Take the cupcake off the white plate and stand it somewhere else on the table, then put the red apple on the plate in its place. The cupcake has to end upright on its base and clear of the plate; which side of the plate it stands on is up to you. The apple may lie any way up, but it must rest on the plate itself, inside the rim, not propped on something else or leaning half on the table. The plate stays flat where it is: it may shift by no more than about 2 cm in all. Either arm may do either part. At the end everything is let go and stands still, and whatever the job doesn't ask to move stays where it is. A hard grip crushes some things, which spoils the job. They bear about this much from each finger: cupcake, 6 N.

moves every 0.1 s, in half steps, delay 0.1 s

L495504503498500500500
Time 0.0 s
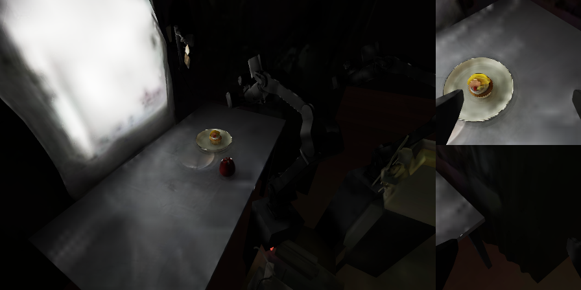C538 R646593481476563574595500531086 L526596441474565572594501533087

L486514516492498497500
L471526532485494494500
L455542544477492491500
L444558552473490490500
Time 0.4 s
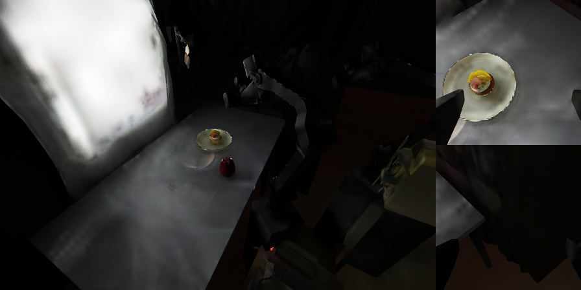C538 R646593481476563574595500531085 L522600445475571566594500535086

L435574555469490487500
L432588553468488485500
L429598546468488483500
L432604538470490483500
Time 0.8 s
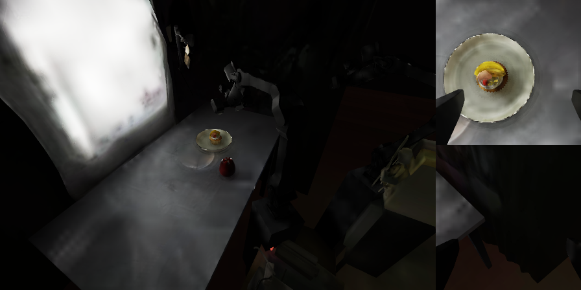C538 R646593481476563574595500531085 L510617455478586547591500542086

L437602529472490486500
L449592519475492488500
L460572510481494489500
L475542506491496495500
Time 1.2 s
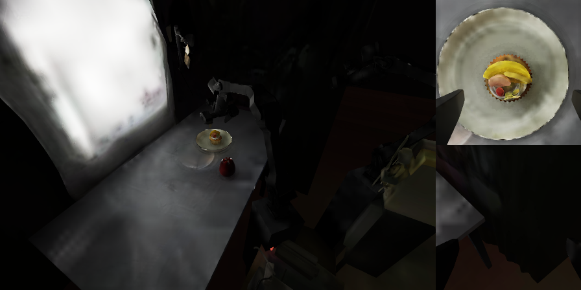C538 R646593481476563574595500531085 L498639459486595527587499549086

L490516503
hold
hold
hold
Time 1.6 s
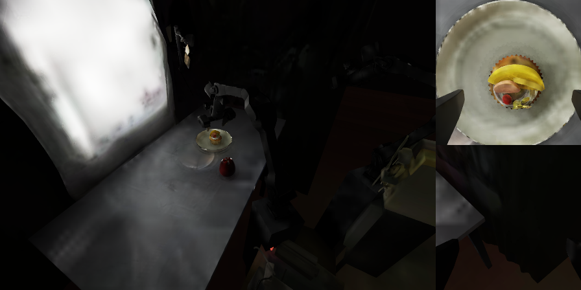C538 R646593481476563574595500531085 L496641460486596525587499550086

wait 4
L500512502
L499522504
L499530504
L497532504
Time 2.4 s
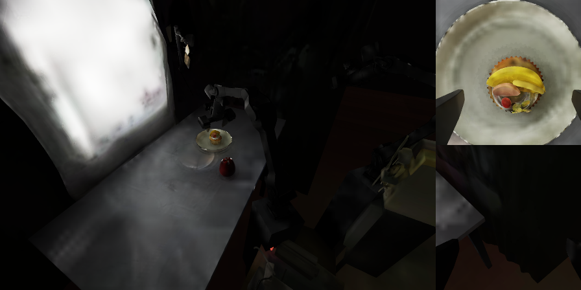C538 R646593481476563574595500531085 L496643460486596526587499549086

L499532504
L499532504
L498524502
L497524504
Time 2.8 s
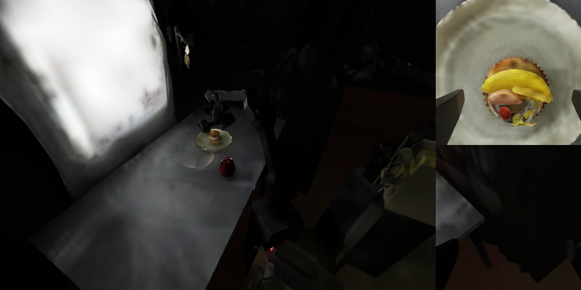C538 R646593481476563574595500531085 L496649461486596526587499549086

L497528504
L499532504
L497530504
L497526504
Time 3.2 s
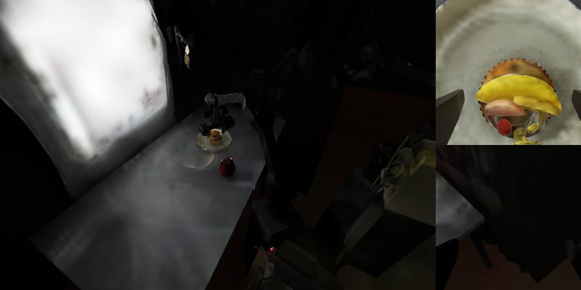C538 R646593481476563574595500531085 L496654461486596526587499549086

L497522504
L500514500498500498479
L500506498498500498479
L500500500500500500491
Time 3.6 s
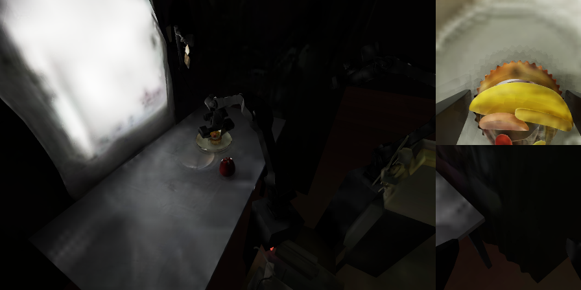C538 R646593481476563574595500531085 L496658462487596525587499549068

hold
hold
hold
hold
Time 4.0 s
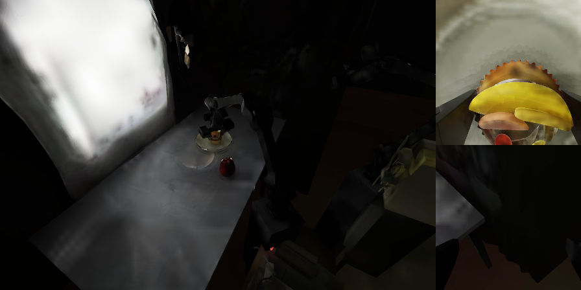C538 R646593481476563574595500531085 L496658462487596525587499549065

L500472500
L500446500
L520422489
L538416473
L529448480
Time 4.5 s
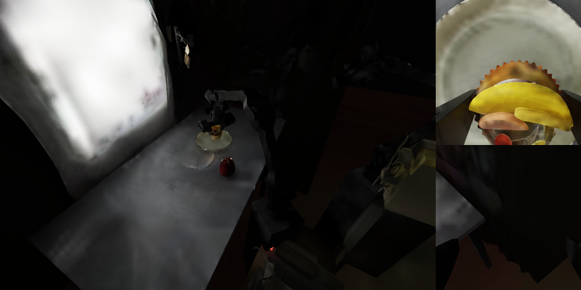C538 R646593481476563574595500531085 L498647460487596525587499549065

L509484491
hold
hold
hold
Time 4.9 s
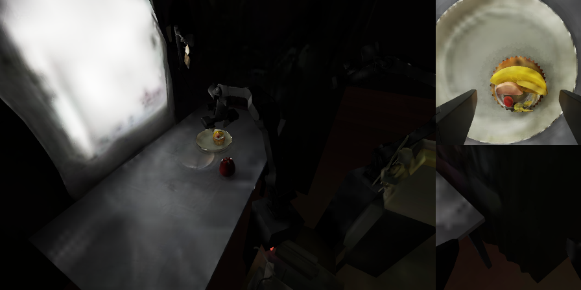C538 R646593481476563574595500531085 L500642459487596525587499549065

hold
hold
L500500500500500500521
L500500500500500500521
L500500500500500500510
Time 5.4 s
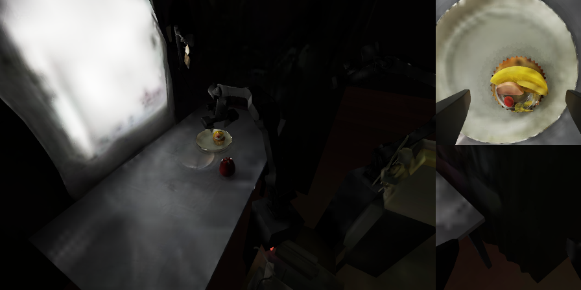C538 R646593481476563574595500531085 L500642459487596525587499549082

hold
hold
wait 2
L500508502500504500500
L500512502500508500500
